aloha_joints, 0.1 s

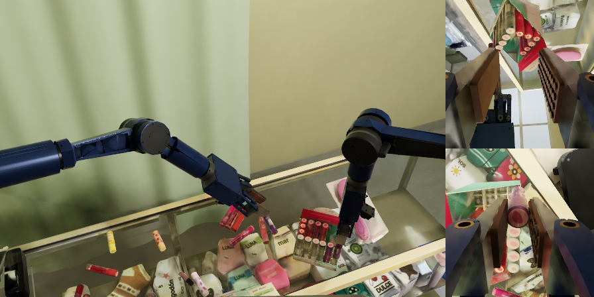R joints 4 50 -85 -77 -78 -11, 483 -250 140, -2 1 -100, -94 35 2, 16. L joints -3 65 -66 54 -41 43, 515 -56 217, 13 -65 -74, 99 14 6, 29. Camera -120 30 936, 76 0 -65, -1 -100 -2
[-0.047, 1.130, -1.143, 0.934, -0.722, 0.743, 0.39, 0.069, 0.872, -1.492, -1.350, -1.355, -0.190, 0.21]

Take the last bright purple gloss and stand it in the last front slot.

[-0.047, 1.130, -1.143, 0.934, -0.722, 0.743, 0.40, 0.062, 0.873, -1.492, -1.355, -1.349, -0.188, 0.12]
